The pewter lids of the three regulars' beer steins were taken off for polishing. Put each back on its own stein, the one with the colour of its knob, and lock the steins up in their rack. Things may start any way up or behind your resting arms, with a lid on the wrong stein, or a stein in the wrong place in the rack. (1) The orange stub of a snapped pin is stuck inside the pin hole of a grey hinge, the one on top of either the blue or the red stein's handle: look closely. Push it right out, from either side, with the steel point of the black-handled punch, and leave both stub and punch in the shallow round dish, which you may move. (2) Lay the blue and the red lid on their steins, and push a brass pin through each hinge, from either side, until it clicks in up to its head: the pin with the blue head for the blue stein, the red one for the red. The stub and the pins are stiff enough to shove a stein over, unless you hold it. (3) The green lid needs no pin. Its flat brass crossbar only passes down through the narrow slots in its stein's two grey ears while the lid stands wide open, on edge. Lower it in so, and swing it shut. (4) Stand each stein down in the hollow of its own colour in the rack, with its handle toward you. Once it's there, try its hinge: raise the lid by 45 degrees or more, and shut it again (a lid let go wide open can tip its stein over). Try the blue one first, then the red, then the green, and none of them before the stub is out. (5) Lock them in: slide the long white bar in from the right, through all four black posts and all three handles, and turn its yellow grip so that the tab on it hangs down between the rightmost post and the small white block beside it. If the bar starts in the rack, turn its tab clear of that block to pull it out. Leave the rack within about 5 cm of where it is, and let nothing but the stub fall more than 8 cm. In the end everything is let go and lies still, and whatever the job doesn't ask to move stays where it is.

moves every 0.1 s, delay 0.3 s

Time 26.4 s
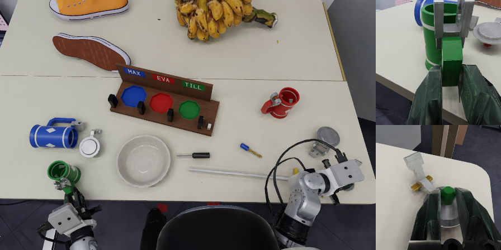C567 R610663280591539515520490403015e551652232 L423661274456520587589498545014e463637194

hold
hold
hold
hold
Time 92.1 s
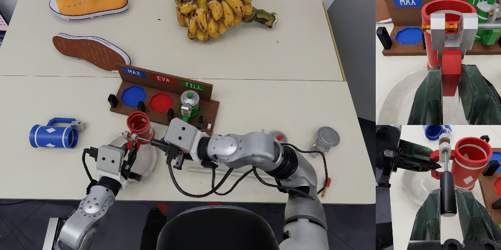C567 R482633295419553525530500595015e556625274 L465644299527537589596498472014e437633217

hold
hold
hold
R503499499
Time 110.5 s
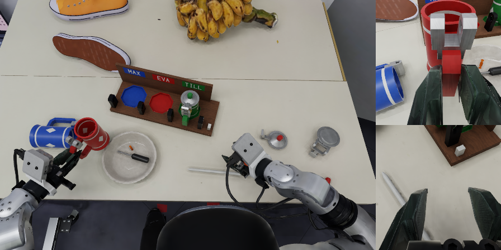C567 R529654298448564557571494570043e584625242 L432643295544536583589498454014e432624215

R545500508502508500500
R546501507502507501500
R546501506501507501500
R545502505501507501500
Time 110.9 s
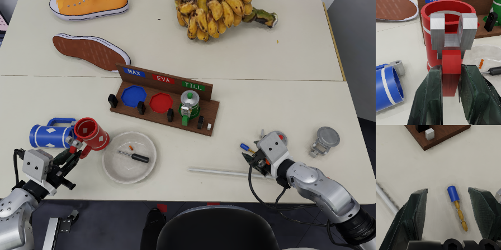C567 R543655300452562562578496563043e587621233 L432643295544536583589498454014e432624215

R532501503501505500500
R528501502501504500500
R525502501500504501500
R525503501500504501500
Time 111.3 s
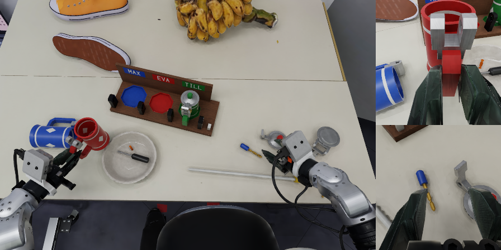C567 R557656302455560566582498557043e587620228 L432643295544536583589498454014e432624215

R521503500499503501500
R519503499499503500500
R516503499499503500500
R515503499
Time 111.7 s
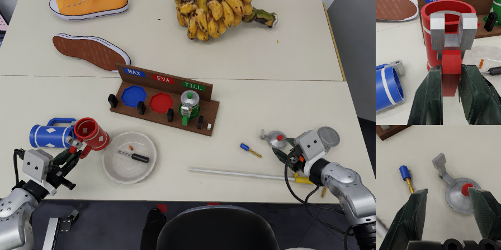C567 R562656303455558568583499555043e587620227 L432643295544536583589498454014e432624215

R514503499
R514502499499503499500
R513502499
R510501499
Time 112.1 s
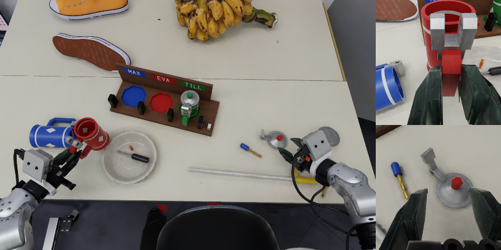C567 R567657303456558569584500554043e587620227 L432643295544536583589498454014e432624215

R508501498
R506501498
R505501498
R505501498
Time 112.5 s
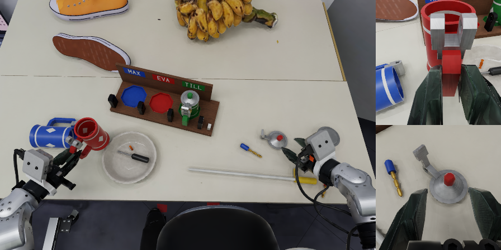C567 R568657304457558569585500553043e587620227 L432643295544536583589498454014e432624215

R505501498
R504500499
R503500500
hold
hold
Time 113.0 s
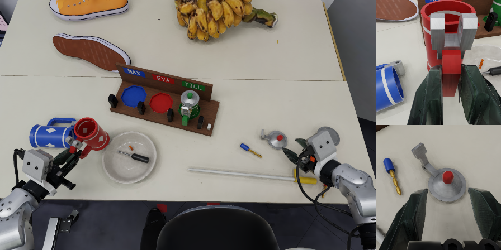C567 R569657303458558569585500552043e587620227 L432643295544536583589498454014e432624215

hold
hold
R497505506500498501500
R494509512500496501500
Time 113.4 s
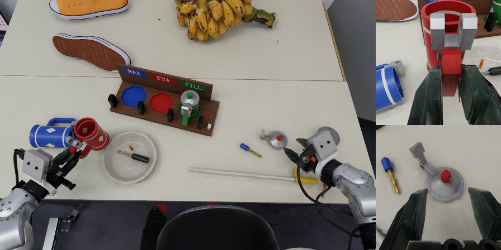C567 R570657303458559569586500552043e587620227 L432643295544536583589498454014e432624215

R494511511500496501500
R494513507499497501500
R494511506
R493509507
R494507505
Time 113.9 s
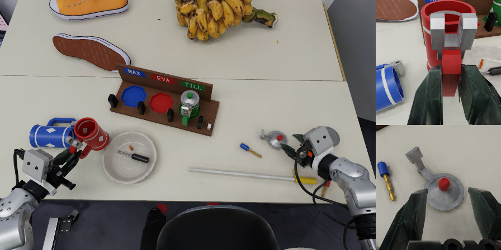C567 R568660307455558568584500555043e587622231 L432643295544536583589498454014e432624215

R495506505
R495505506
R494505507
R494505506
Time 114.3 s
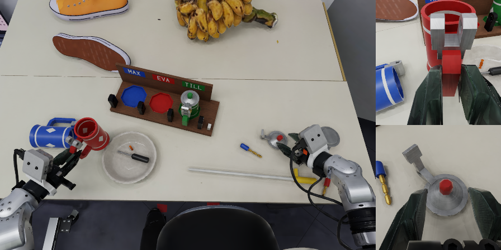C567 R567662309455558567583501555043e586624233 L432643295544536583589498454014e432624215

R496504503
R497503501
R498501501500499500460
R497500501500499500460
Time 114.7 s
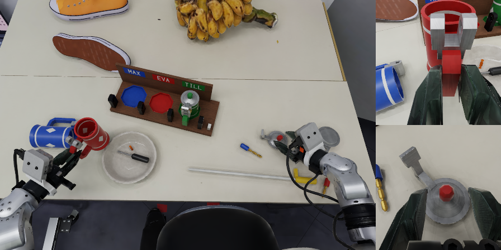C567 R566663311454558567583501555043e585625235 L432643295544536583589498454014e432624215

R497500501500499500471
R497499501500499500486
R497499501500499500486
R498499501500499500486
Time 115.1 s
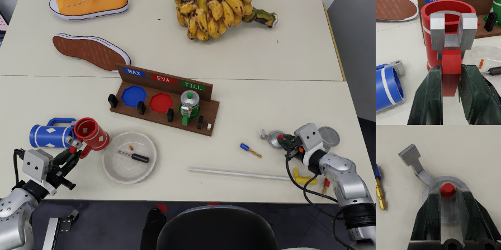C567 R566664311455559567583501555015e585625235 L432643295544536583589498454014e432624215

hold
hold
hold
hold
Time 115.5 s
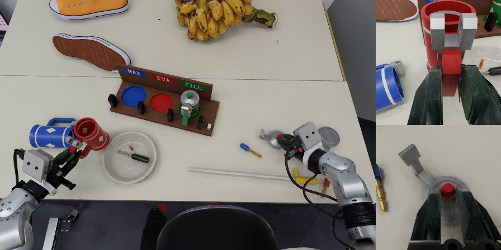C567 R565664311454559567583501556015e585625235 L432643295544536583589498454014e432624215

R499490500 L515497499500504500490
R498481500 L529493499500507500490
R498474500 L540489499501510499490
R485475499500495501490 L543490499501510499490
R474477498500491501490 L544493498500510499490
R467478498500488501490 L544496497499511500490
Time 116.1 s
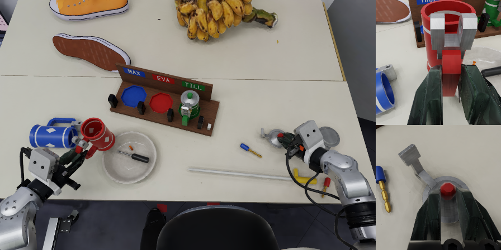C567 R565659311454560566582500557015e586623236 L439641295549536579585498448014e432624214

R464479498499487501490 L543499497499511500490
R462482497498486501490 L542501498500510499490
R462484495498486501490 L543504497500510499490
R474491494498491501490 L531504497499507499490
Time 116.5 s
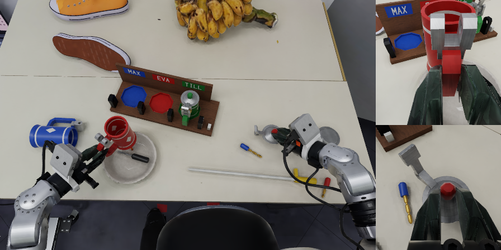C567 R555650311446559560574499567015e587619238 L453638295558536573579499438014e431623215

R474490495498491501490 L531506497499507499490
R470487496498489501490 L533508498499508499490
R464483496498486500490 L541509497500510500490
R475492495497491500490 L529510497499507501490
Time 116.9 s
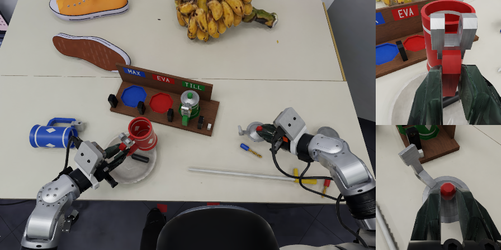C567 R544645309438559552564499577015e587617244 L465639295564535568573499431014e431624218

R474493494497491500490 L528513496499507501490
R470490495497489501490 L531515497499507500490
R463484496498486501490 L539516497500509500490
R475492496496491501490 L529514496500507500490
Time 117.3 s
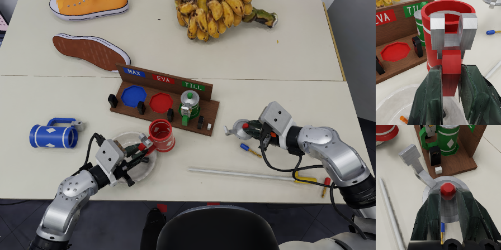C567 R533640308432560542552499585015e585616251 L476642295571535561566498425014e431627223

R476494496496491500490 L528516496499507501490
R475492497497491500490 L528516497500507501490
R472489497498490500490 L529515497500507500490
R478493498497493500490 L524516497500506501490
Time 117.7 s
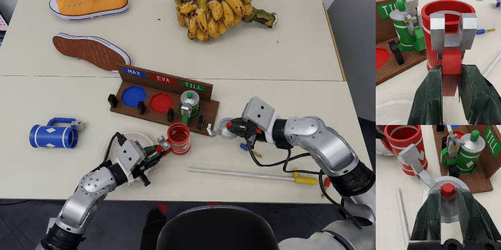C567 R523634307427560533540499592015e582615258 L485645295575535556560498420014e433630227

R485496499498495500490 L519511497500505501490
R488501499498497501490 L512506498501503501490
R490504498 L506503498
R490505499499499501490 L504501499
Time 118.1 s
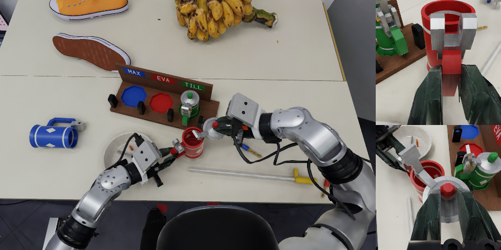C567 R513630305424560523528500596015e577614264 L494650295579535550554498416014e435634231

R492504499 L504500499
R491505498 L505499499
R492504498500499500490 L505499499
R491505497 L503499500
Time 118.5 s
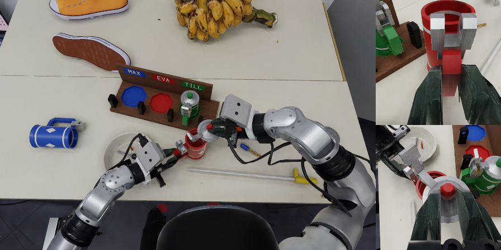C567 R511632304423560521527501596015e576614266 L495651295579536549553498415014e436634232

R493504498 L502499500
R495502499 L502498500
R497501500
R497500500
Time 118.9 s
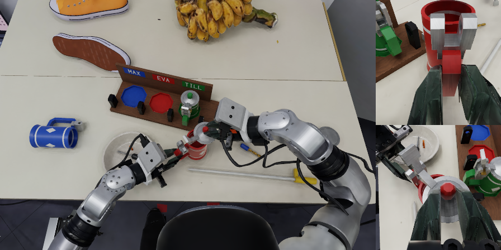C567 R508634303423561520526501597015e575616267 L496651295580536549553498415014e436635232

R498500500
hold
hold
R500501501
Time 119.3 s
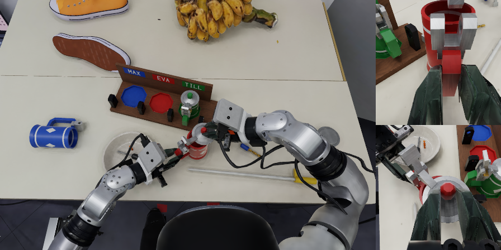C567 R508634303423561520526501597015e574616267 L496651295580535549553499415014e436635232

R500501502501501501490
R500501502
hold
hold
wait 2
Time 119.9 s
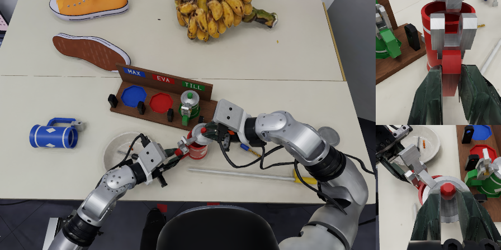C567 R508635303423560520526502596015e574617267 L496651295580536549553499415014e436635232

R499501500
R499502500
R497503498
R495503497
R493504496
